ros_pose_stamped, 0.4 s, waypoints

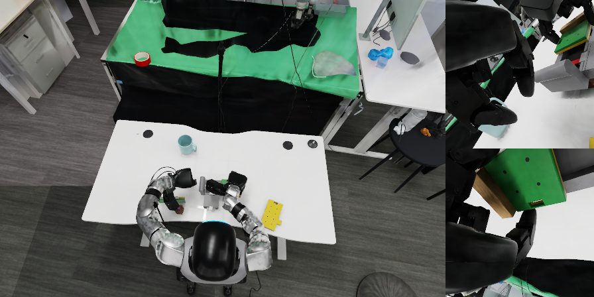R 360 -51 60, 2 10 -99, 100 -4 1, 75, tips -14 40 132, -14 128 131, -48 45 63. L 358 168 103, 51 12 -85, -4 99 11, 27, tips 5 -72 131, 6 -103 130, -40 -46 63. Camera -133 -16 1255, 51 1 -86, 5 -100 2
right_pose: {position: {x: 0.3601, y: -0.0507, z: 0.0596}, orientation: {x: -0.718, y: -0.694, z: -0.042, w: 0.031}}
right_gripper: {position: 0.0750}
right_thumb: {thumb_x: -0.0135, thumb_y: 0.0397, thumb_z: 0.1323}
right_index: {index_x: -0.0143, index_y: 0.1279, index_z: 0.1306}
right_middle: {middle_x: -0.0477, middle_y: 0.0454, middle_z: 0.0625}
left_pose: {position: {x: 0.3584, y: 0.1680, z: 0.1032}, orientation: {x: -0.005, y: 0.962, z: 0.059, w: 0.268}}
left_gripper: {position: 0.0267}
left_thumb: {thumb_x: 0.0053, thumb_y: -0.0717, thumb_z: 0.1309}
left_index: {index_x: 0.0062, index_y: -0.1028, index_z: 0.1300}
left_middle: {middle_x: -0.0400, middle_y: -0.0461, middle_z: 0.0630}

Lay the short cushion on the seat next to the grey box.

right_pose: {position: {x: 0.3584, y: -0.0500, z: 0.0577}, orientation: {x: -0.721, y: -0.691, z: -0.034, w: 0.036}}
right_gripper: {position: 0.0317}
right_thumb: {thumb_x: -0.0135, thumb_y: 0.0398, thumb_z: 0.1323}
right_index: {index_x: -0.0144, index_y: 0.1282, index_z: 0.1306}
left_pose: {position: {x: 0.3579, y: 0.1674, z: 0.1038}, orientation: {x: -0.002, y: 0.961, z: 0.056, w: 0.270}}
left_gripper: {position: 0.0239}
left_thumb: {thumb_x: 0.0052, thumb_y: -0.0709, thumb_z: 0.1311}
left_index: {index_x: 0.0062, index_y: -0.1026, index_z: 0.1299}
